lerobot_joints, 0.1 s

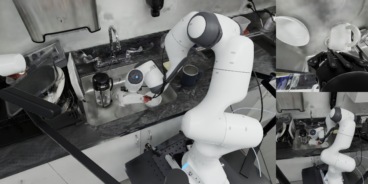R joints -39 39 41 -129 -115 149 121, 567 53 95, 49 -19 -85, 41 91 3, 5. Camera -153 403 997, 57 -32 -75, -49 -87 0
{"j1.pos": -38.8, "j2.pos": 38.7, "j3.pos": 41.4, "j4.pos": -128.9, "j5.pos": -115.4, "j6.pos": 149.5, "j7.pos": 121.3, "grip.pos": 6}

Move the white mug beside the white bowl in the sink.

{"j1.pos": -38.9, "j2.pos": 33.0, "j3.pos": 42.6, "j4.pos": -132.8, "j5.pos": -117.4, "j6.pos": 138.4, "j7.pos": 132.3, "grip.pos": 0}
